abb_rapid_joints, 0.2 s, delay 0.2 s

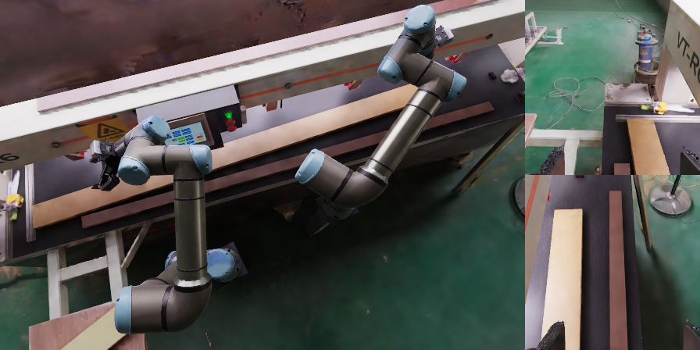R joints 27 -109 83 -91 -109 -146, 232 -662 534, -10 -52 -85, -98 19 0, 88. L joints 64 -107 83 -43 -35 63, 394 509 529, 16 83 -53, 98 -19 1, 87. Camera -119 172 1387, 29 -15 -94, -46 -89 0
T_ROB_R: MoveAbsJ [27.4,-108.7,82.9,-90.9,-109.1,-145.8], vmax, fine, tool0;
T_ROB_R: g_MoveTo 87.6;
T_ROB_L: MoveAbsJ [64.0,-107.0,82.9,-43.3,-35.4,63.1], vmax, fine, tool0;
T_ROB_L: g_MoveTo 87.3;

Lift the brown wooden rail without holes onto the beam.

T_ROB_R: MoveAbsJ [27.1,-110.0,87.5,-94.1,-108.8,-146.2], vmax, fine, tool0;
T_ROB_L: MoveAbsJ [62.3,-108.2,86.8,-43.8,-36.2,60.6], vmax, fine, tool0;
T_ROB_L: g_MoveTo 87.6;
